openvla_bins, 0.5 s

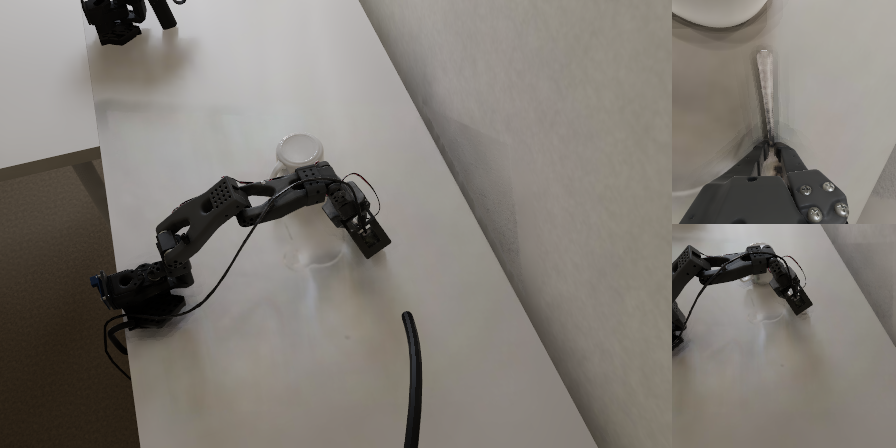R 45 -6 988, 33 40 85, 80 -59 -3, 4. Camera 845, 1 -54 -84

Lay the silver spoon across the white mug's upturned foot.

122 86 74 138 146 112 0
